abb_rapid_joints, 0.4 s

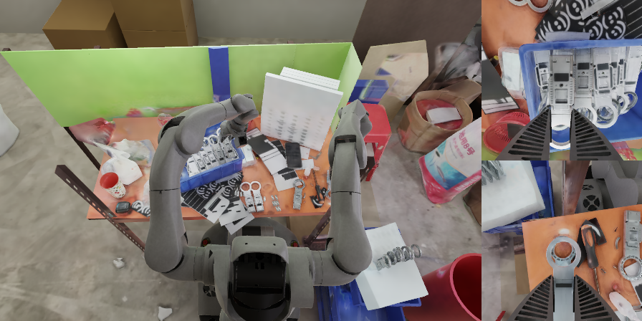R joints 38 -2 154 -46 -25 67 -48, 499 -384 82, -16 4 -99, 8 100 3, 31. L joints -53 4 144 -73 -19 -15 -61, 634 132 182, 28 29 -92, -41 90 15, 31. Camera -171 36 1246, 54 2 -84, 3 -100 0
T_ROB_R: MoveAbsJ [37.7,-2.1,153.6,-46.2,-25.0,67.1,-48.1], vmax, fine, tool0;
T_ROB_R: g_MoveTo 31.2;
T_ROB_L: MoveAbsJ [-53.2,4.3,144.0,-73.3,-18.6,-14.7,-60.7], vmax, fine, tool0;
T_ROB_L: g_MoveTo 31.2;

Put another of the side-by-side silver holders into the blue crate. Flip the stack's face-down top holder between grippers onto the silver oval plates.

T_ROB_R: g_MoveTo 0.0;
T_ROB_L: MoveAbsJ [-52.7,2.5,146.5,-73.0,-19.4,-13.8,-58.4], vmax, fine, tool0;
T_ROB_L: g_MoveTo 0.0;
